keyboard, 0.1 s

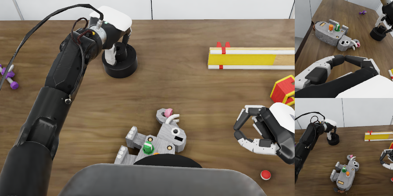R 141 746 369, -87 46 16, 4 -27 96, 0, tips -5 135 174, -4 152 172, -14 122 115, -33 124 111, -52 127 109. L -124 807 640, 2 100 0, 44 -1 90, 44, tips 10 109 183, 8 173 178, 17 123 114, 36 124 110, 55 127 108. Camera 864, -5 85 52, 100 6 0

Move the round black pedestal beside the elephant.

L> d1 x20
